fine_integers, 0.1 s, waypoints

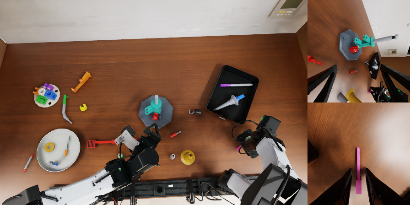R 163 -381 15, 13 -17 -98, -88 -48 -3, 31. L 210 40 121, 81 -30 -51, 33 -50 80, 94. Camera 30 31 903, 37 -2 -93, -5 -100 0
16316,-38066,1527,26157,-15612,3014,3063,21004,4013,12138,20512,9378,9107,9400

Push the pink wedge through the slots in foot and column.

16264,-38000,1447,26165,-15663,3027,0,20999,4020,12121,20459,9434,9093,9400
